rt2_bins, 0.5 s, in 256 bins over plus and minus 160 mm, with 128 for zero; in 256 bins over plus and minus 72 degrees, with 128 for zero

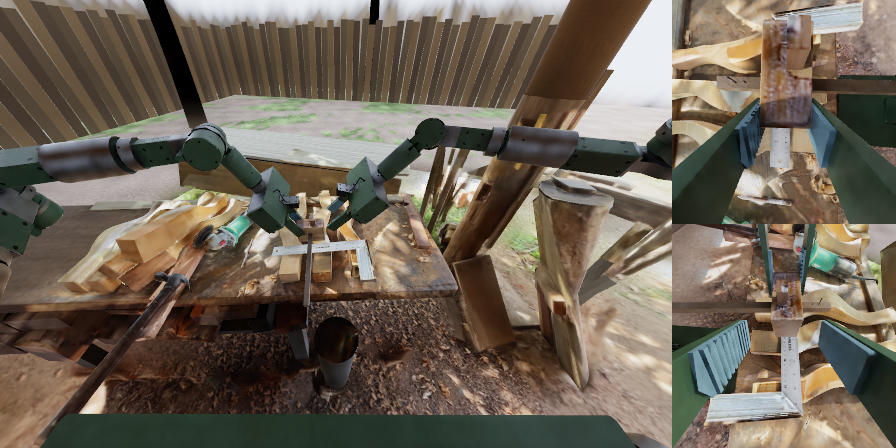R 578 9 202, 6 65 -76, 99 4 11, 60. L 583 103 164, 13 -47 -87, -99 -6 -11, 35. Base. Head 0 40. Camera 138 1 544, 77 0 -64, 0 -100 0

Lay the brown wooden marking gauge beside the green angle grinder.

0 126 54 156 128 128 128 77 180 178 123 128 127 126 255 128 128 128 128 128
